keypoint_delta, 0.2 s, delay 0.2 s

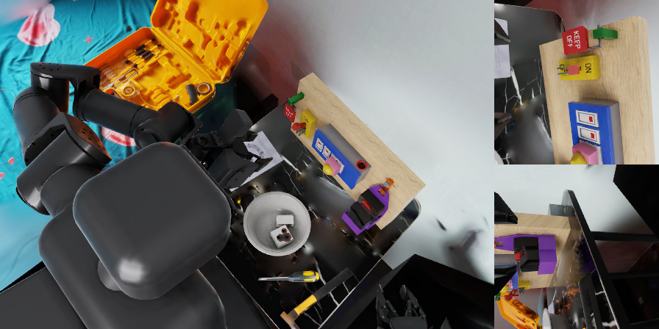R 321 954 165, -1 42 91, -100 1 -2, 42. L 35 932 516, 72 57 40, 47 3 -88, 69. Camera 1086, 0 89 45, 100 0 0

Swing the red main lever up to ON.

done
